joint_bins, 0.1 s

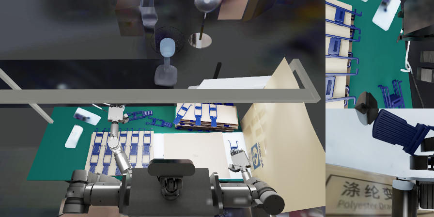R joints -144 80 -85 129 122 -1 33, 287 -502 27, 0 -36 -93, -94 32 -13, 74, tips -58 -47 147, -85 -142 146, -46 -135 136, -6 -90 64. L joints -90 -120 -119 102 -66 -26 -72, 577 360 178, 6 1 -100, 86 51 6, 84, tips -58 67 139, -76 159 130, -56 189 129, -11 105 33. Camera -133 18 1370, 55 2 -84, 1 -100 -1

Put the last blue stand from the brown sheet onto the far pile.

128 128 128 128 128 128 128 150 128 128 128 128 128 128 128 128 128 128 128 128 128 128 128 128 128 128 128 172 128 128 128 128 128 128 128 128 128 128 128 128
